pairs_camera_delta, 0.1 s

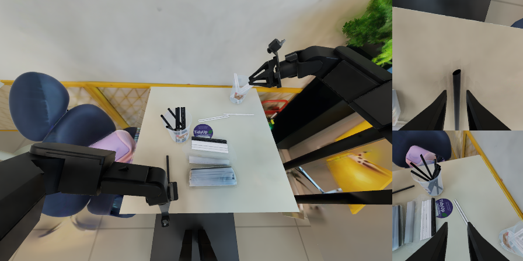R 218 -196 485, -78 11 61, 26 -83 49, 25. L -126 273 556, -4 40 92, -99 12 -10, 26. Base. Camera 654, 3 -50 -87

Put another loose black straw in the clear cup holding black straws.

R: position x=+0 y=+0 z=+0 grip=+1 | L: position x=+1 y=+2 z=+5 rotation rx=+0.1 ry=+0.0 rz=+0.0 grip=+1 | base forward=+0 left=+0 turn_left=+0.0
